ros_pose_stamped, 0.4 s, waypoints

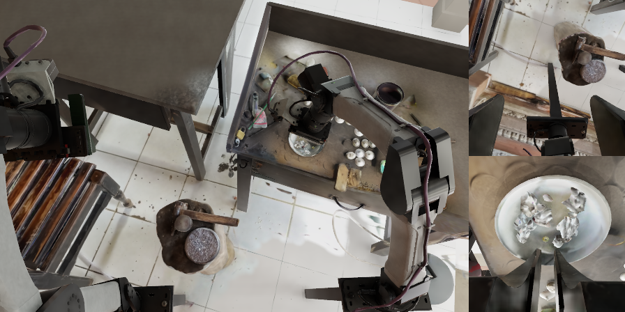R 409 -186 42, 8 12 -99, 93 -38 3, 13. L 274 356 324, 49 0 -87, 3 -100 1, 87. Camera 17 58 839, 40 -2 -91, -4 -100 0
right_pose: {position: {x: 0.4094, y: -0.1860, z: 0.0418}, orientation: {x: -0.827, y: -0.557, z: -0.069, w: 0.027}}
right_gripper: {position: 0.0127}
left_pose: {position: {x: 0.2743, y: 0.3561, z: 0.3243}, orientation: {x: 0.967, y: 0.016, z: 0.256, w: 0.003}}
left_gripper: {position: 0.0870}

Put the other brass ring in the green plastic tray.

right_pose: {position: {x: 0.4080, y: -0.1881, z: 0.0303}, orientation: {x: -0.831, y: -0.553, z: -0.056, w: 0.029}}
right_gripper: {position: 0.0115}
left_pose: {position: {x: 0.2742, y: 0.3561, z: 0.3243}, orientation: {x: 0.967, y: 0.016, z: 0.255, w: 0.003}}
